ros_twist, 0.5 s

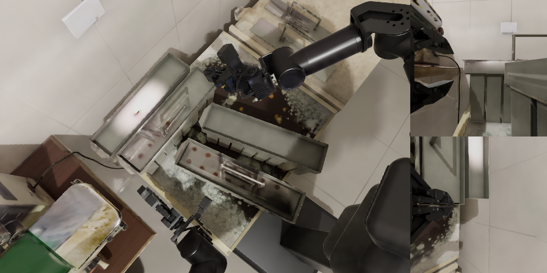R 629 -194 191, 76 -3 -65, -2 -100 2, 3. L 540 269 167, 100 -6 0, 0 0 -100, 65. Camera 341 192 1065, 16 -21 -96, -79 -62 0

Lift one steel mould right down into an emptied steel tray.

right_twist: {linear: {x: -0.002, y: 0.003, z: 0.001}, angular: {x: 0.03, y: 0.01, z: -0.02}}
right_gripper: {position: 0.018}
left_twist: {linear: {x: 0.033, y: -0.022, z: 0.001}, angular: {x: 0.01, y: -0.01, z: -0.07}}
left_gripper: {position: 0.066}
